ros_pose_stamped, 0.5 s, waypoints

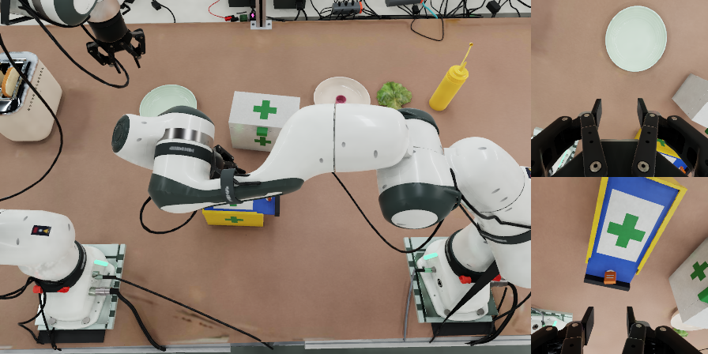R 167 56 243, 12 -56 -82, 97 23 -1, 40. L 468 356 329, 0 0 -100, 33 -94 0, 49. Camera -231 7 1070, 44 -1 -90, -3 -100 0
right_pose: {position: {x: 0.1670, y: 0.0565, z: 0.2431}, orientation: {x: 0.593, y: 0.748, z: -0.188, w: 0.231}}
right_gripper: {position: 0.0400}
left_pose: {position: {x: 0.4679, y: 0.3556, z: 0.3291}, orientation: {x: 0.986, y: 0.168, z: 0.001, w: 0.002}}
left_gripper: {position: 0.0494}

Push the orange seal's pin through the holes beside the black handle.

finished: true
